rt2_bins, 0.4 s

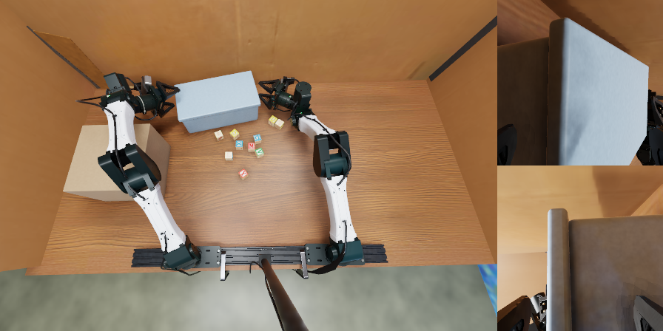R 649 -18 102, 50 86 -3, -6 0 -100, 65. L 588 333 146, 57 -66 -49, 12 -52 85, 86. Camera 68 36 788, 33 1 -94, -2 -100 -2

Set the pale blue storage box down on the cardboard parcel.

0 126 138 135 128 128 128 69 130 120 128 128 128 128 15
